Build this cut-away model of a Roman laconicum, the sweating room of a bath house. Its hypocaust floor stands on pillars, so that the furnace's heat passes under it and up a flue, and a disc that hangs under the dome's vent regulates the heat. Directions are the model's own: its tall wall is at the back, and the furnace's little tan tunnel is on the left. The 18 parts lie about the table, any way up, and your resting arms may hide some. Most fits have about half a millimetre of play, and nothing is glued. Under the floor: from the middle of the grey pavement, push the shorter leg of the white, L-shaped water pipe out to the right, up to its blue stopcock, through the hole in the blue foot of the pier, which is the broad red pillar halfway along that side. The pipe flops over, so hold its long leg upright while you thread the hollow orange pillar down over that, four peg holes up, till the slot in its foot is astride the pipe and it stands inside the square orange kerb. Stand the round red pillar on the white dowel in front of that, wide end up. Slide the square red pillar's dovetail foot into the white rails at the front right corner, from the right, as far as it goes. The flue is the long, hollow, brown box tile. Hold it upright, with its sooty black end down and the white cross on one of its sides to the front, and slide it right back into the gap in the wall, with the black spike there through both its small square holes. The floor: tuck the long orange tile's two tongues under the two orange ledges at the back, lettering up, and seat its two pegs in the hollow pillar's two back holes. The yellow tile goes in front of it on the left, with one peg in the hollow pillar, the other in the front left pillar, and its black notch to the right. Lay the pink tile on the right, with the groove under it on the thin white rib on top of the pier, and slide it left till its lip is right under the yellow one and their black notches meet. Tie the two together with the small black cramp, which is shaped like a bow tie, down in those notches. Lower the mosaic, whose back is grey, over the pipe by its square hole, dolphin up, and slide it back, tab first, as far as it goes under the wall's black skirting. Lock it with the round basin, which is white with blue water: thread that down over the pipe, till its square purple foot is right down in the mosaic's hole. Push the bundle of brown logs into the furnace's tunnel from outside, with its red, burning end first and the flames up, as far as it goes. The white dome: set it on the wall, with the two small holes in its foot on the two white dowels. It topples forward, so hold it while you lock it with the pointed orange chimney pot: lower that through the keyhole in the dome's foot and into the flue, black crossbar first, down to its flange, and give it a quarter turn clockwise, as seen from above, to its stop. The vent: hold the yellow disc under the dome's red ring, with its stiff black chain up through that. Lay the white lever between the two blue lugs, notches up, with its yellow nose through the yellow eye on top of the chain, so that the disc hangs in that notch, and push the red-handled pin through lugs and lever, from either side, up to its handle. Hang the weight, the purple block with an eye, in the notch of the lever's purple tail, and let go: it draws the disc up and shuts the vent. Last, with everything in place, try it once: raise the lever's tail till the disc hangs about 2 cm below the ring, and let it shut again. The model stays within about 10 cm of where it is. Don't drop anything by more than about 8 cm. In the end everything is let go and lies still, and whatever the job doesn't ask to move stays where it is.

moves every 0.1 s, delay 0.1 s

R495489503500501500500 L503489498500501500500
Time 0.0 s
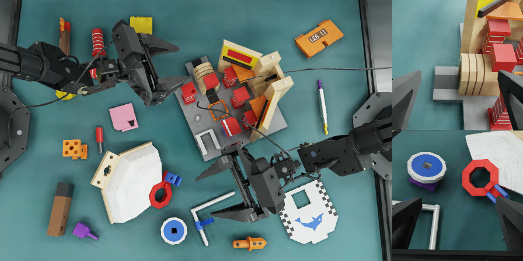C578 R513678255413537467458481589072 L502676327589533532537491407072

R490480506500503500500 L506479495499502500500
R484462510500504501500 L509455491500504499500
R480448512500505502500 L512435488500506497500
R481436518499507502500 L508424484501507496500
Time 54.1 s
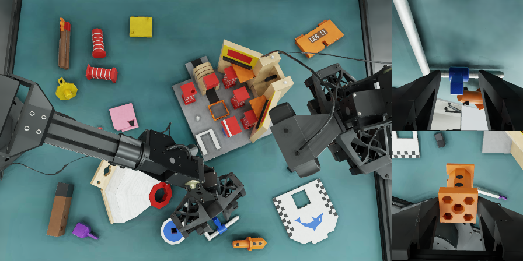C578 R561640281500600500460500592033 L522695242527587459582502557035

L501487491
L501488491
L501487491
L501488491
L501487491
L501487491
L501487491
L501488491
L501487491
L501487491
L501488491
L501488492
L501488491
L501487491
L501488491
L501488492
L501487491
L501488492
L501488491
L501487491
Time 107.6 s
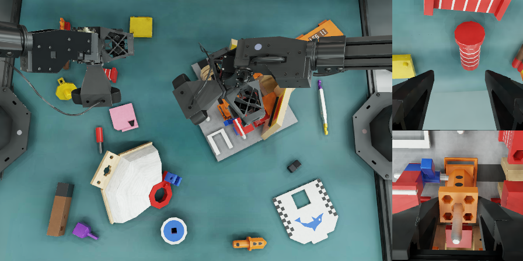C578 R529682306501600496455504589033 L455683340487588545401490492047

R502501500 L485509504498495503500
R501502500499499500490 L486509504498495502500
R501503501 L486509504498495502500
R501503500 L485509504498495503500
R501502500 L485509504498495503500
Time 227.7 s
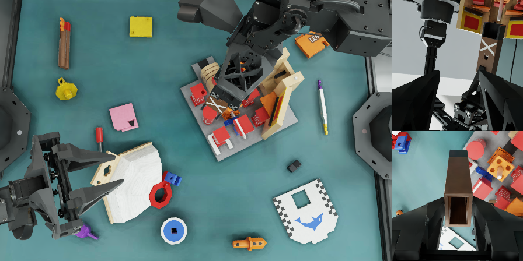C578 R525641302479597489557521580023 L476642265585545527463515592037

R533500524502521488490 L497505501
R531500523502521489490 L497505501
R531503523503521489490 L497505501
R532505523504522489490 L497505501
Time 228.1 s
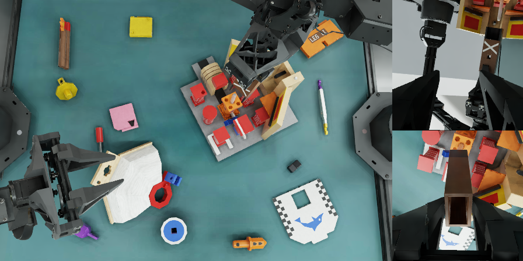C578 R536641309491599495577510563023 L476642265585545527463515592037

R528509519503519492490 L497505501
R523513516503515493490 L498504501
R516516512502509496490 L498503500
R510518509502505498490 L498503501
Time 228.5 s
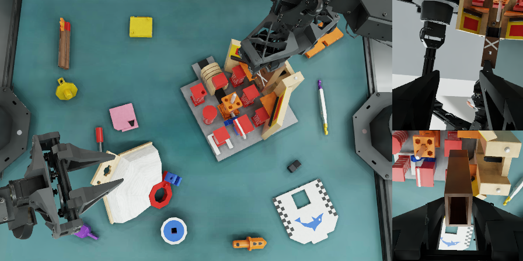C578 R544646314500600499588501548023 L476642265585545527463515592037

R506511507501504499490 L498503501
R504505505 L498503500
R503501505 L498503500
R502500504 L498502500
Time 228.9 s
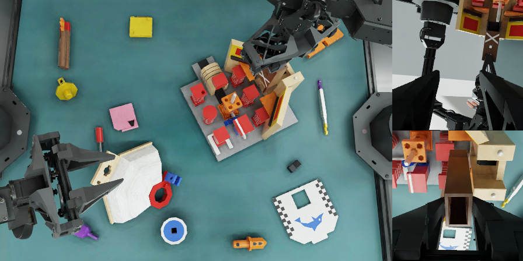C578 R545648314500600499588500547023 L476642265585545527463515592037

R502500504 L498502500
R502500505 L498502500
R502500504 L498502500
R502499505 L498502500
R502500504 L498502500
R502500504 L498502500
R502499504 L498503500
R502500504 L498503500
R502500505 L499501499
R502499504
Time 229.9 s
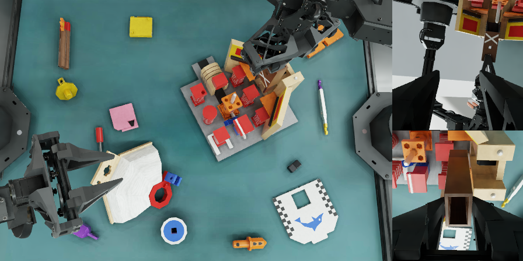C578 R545648314500600499588500547023 L476643265585546527464514592037

R502500504
R502499504
R502499504
R501499504
R502499504
R502499504
R502500504
R502499504
R502500505
R501500504
R502500504
R503502505
R504505505502502500490
R503506503
R502505500502501500490
R501504498502499500490
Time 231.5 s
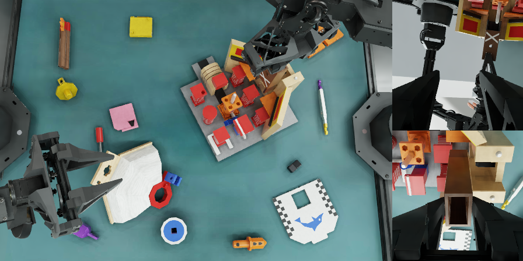C578 R545650315500600500589500546023 L476643265585546527464514592037

R502505499
R503506501502501500490
R502504502
R502502502
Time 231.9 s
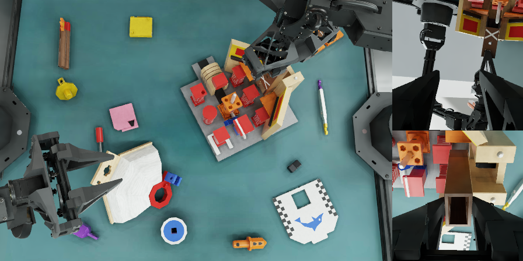C578 R546652314499600501589500546023 L476643265585546527464514592037

R502501503
R502501504
R501500504
R501500504
R502500504
R501500503
R501500503
R502500503
R501500503
R502500504
R502500503
R501500503
R501500504
R501500504
R501500503
R502500503
R501500503
R501500503
R501500504
R501500504
R501500504
R501500503
R501500503
R502500504
R502500504
R501500503
R501500504
R502502506502502499490
R502503507502502500490
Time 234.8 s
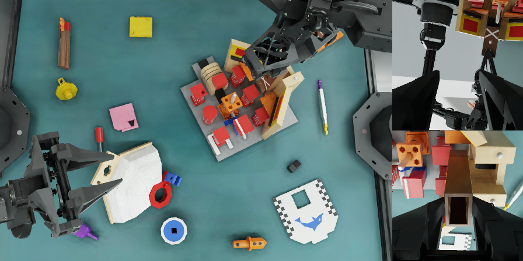C578 R546652314499600501589500546023 L476643265585546527464514592037

R503503506
R502502505
R502501505
R502500505
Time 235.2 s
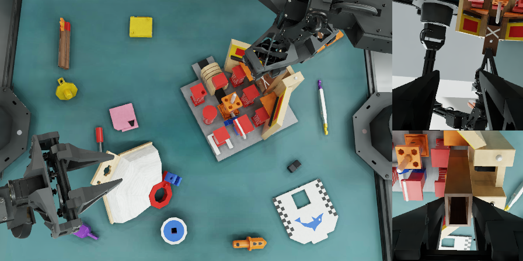C578 R546653315499600502589500546023 L476643265585546527464514592037

R502500505
R502500505
R502500505
R502500505
R502500505
R502500505
R502500505
R502500505
R502500505
R502500505
R502500505
R502500505
R502500504
R502500505
R502500505
R502500505
R502500505
R502500505
R502500505
R502500505
R502500505
R503501505501502499490
R503504507500503499490
R503504507501503500490
R503506506
R502506504
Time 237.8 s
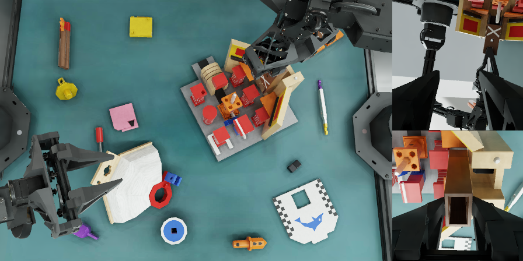C578 R546654315499600502589500545023 L476643265585546527464514592037

R502506504
R502506504
R502508504500502498490
R501509505500502497490
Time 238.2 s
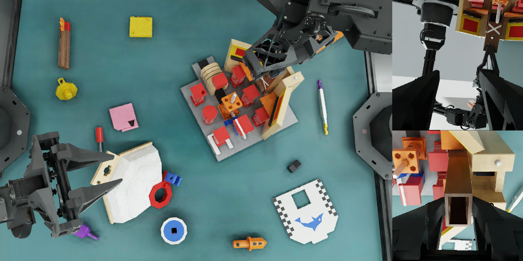C578 R546656315498600502589501545023 L476643265585546527464514592037

R501509504500502497490
R501510504500502497490
R502509504
R501509504
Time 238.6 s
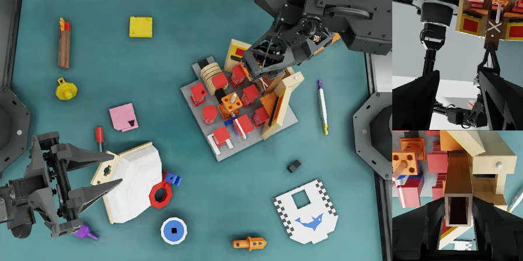C578 R546658315500600502589500545023 L476643265585546527464514592037

R501510504
R501511504
R502512504
R502511504
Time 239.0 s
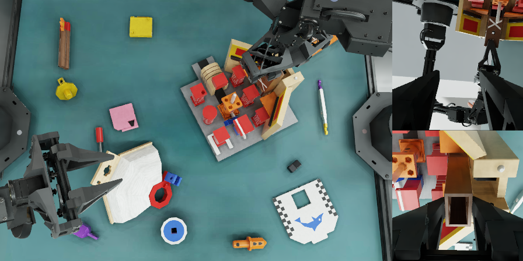C578 R546660315500600502589500545023 L476643265585546527464514592037

R502512504
R502512504
R502511504
R502511504
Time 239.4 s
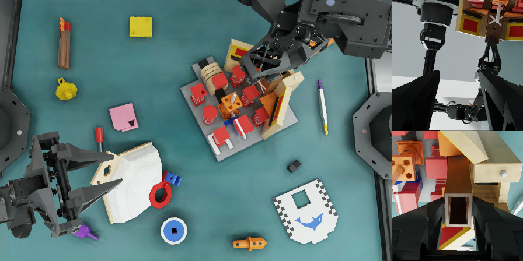C578 R546662315500600502589500545023 L476643265585546527464514592037

R502512504
R502509504
R502507504
R501503502500501499490
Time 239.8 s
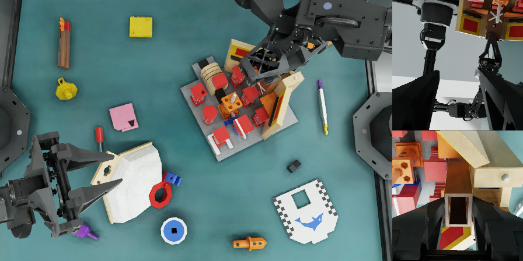C578 R546664315500600502589500545023 L476643265585546527464514592037

R500501500500500499490
R500501500
hold
hold
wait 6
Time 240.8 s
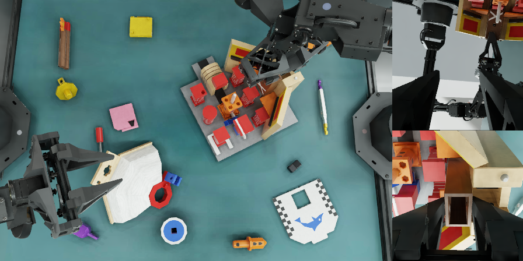C578 R546664315501600502589499545023 L476643265585546527464514592037

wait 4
R500500501
R501502501500501501490
R502502502
R503502502500501500490
R505502502
R506502502
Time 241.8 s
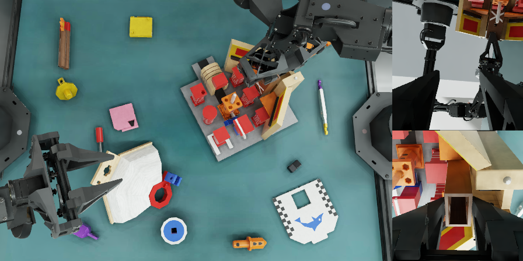C578 R546664316500600502589499545023 L476643265585546527464514592037

R506502501
R506501501
R506502502
R506502502
R506502502
R506502501
R506502502
R506501502
R506502501
R505502502
R506502501
R506502501
R505502502
R505501502
R506502502
R505502501
R505501501
R506502501
R506501502
R505501502
R506502502
R505502501
R505502501
R505501501
R506502502
R505502500499500498490
R505503499
R505503499
R503502500
R504502500
R504503500
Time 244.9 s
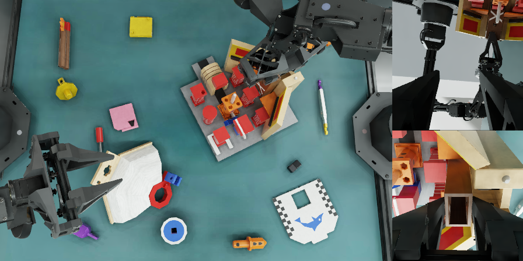C578 R546664315500600502589499545023 L476643265585546527464514592037

R503502500
R503502500
R503502500
R503502500
R503502501
R503503500
R503502499
R503502500
R502503500
R503502501
R503502500
R503502501
R503502500
R503502500
R502502500
R503502501
R503502500
R503502501
R503502500
R503502501
R502502500
R505502502
R508502503500500500490
R510502505500500501490
R511501506
R510501504
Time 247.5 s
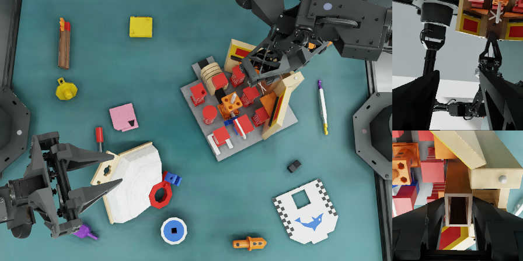C578 R547665316500600501589500545023 L476643265585546527464514592037

R508501504
R507501503
R507501503
R507501503
R507501503
R507500503
R507501503
R507501503
R507501503
R507501504
R507501503
R507501503
R507501503
R507501503
R507501503
R507501503
R507501503
R507501503
R507501503
R507501503
R507501503
R507501503
R506500503
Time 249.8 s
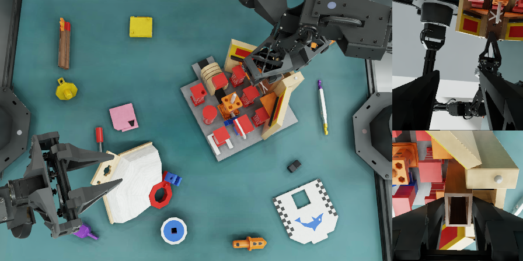C578 R548665316499600501589500545023 L476643265585546527464514592037

R506500503
R500500500500500500490
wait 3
R501503500
R501506500499500498490
R502508499
R502510499
R502510499
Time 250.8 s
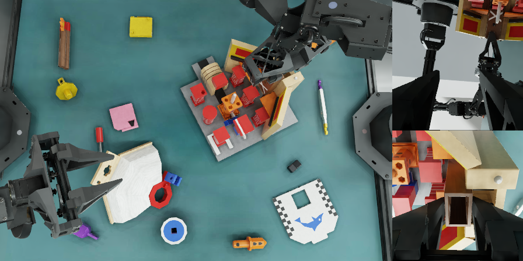C578 R548665316499600501589501545023 L476643265585546527464514592037

R502511499
R500510499
R500500500500500500490
hold
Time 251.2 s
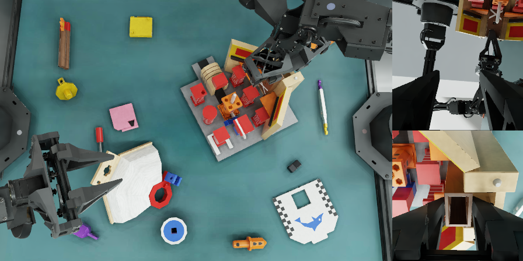C578 R548666316499600501589500545023 L476643265585546527464514592037

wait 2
R501501502
R502500505
R503500505500500499490
R504500505
R506500505
R508500505
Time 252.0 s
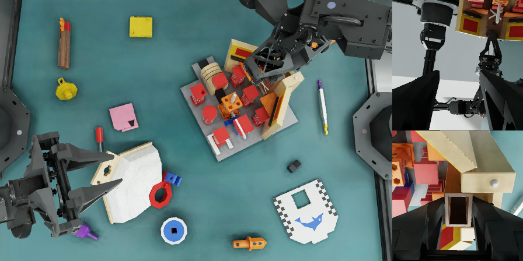C578 R549666317500600501589500545023 L476643265585546527464514592037

R508500505
R508500505
R508500505
R508500504
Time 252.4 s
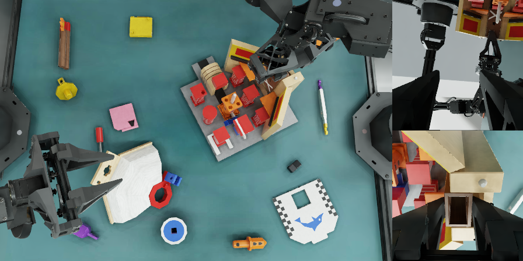C578 R551666318500600501589500545023 L476643265585546527464514592037

R507500504
R506500504
R506500503
R506500503
